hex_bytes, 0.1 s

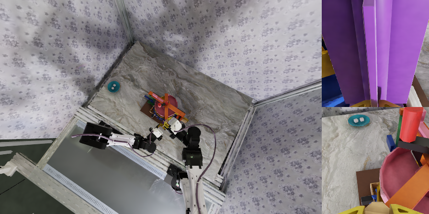R 37 695 74, -65 39 65, 71 0 71, 15. L 19 837 63, 68 25 69, 72 0 -70, 3. Camera 942, 0 97 23, 100 0 0

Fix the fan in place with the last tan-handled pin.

8007FA7FB80F7FE802B197F68057FF7FA800808D4E
